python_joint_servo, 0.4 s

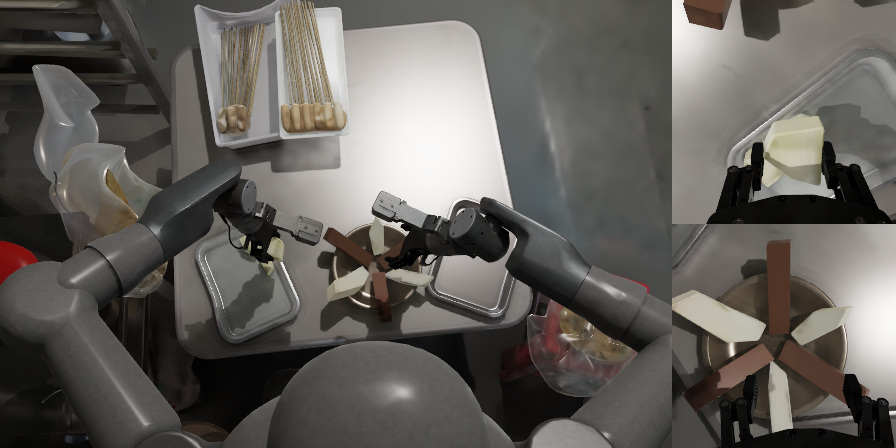R joints 61 48 -83 -104 56 51 13, 408 -81 168, 20 43 -88, 90 -44 -1, 68. L joints -85 40 115 -83 -25 21 -58, 417 181 126, -8 -18 -98, -97 23 4, 44. Camera 78 29 1347, 30 1 -95, 0 -100 -1
right.servo_j([1.060, 0.834, -1.450, -1.808, 0.977, 0.898, 0.231])
right.gripper.move(0.068)
left.servo_j([-1.488, 0.690, 2.015, -1.442, -0.445, 0.359, -1.004])
left.gripper.move(0.044)

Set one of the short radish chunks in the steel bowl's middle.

right.servo_j([1.125, 0.966, -1.487, -1.858, 0.919, 0.902, 0.359])
right.gripper.move(0.069)
left.servo_j([-1.418, 0.626, 1.898, -1.488, -0.540, 0.614, -0.914])
left.gripper.move(0.037)
